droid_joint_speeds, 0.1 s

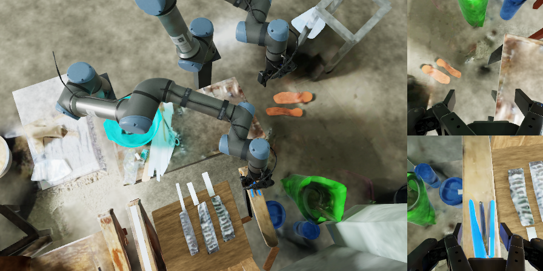R joints -41 -154 -30 -73 70 54, 783 234 105, 39 -8 -92, -15 -99 2, 60. L joints -41 -72 -124 -62 81 37, 390 488 231, 25 5 -97, 17 -99 -1, 88. Camera 785 -20 1427, -23 10 -97, 39 92 0

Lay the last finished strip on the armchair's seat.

[0.06, 0.41, -0.33, -0.09, -0.01, 0.06, 0.32, 0.00, 0.00, 0.00, 0.00, 0.00, 0.00, 0.00]
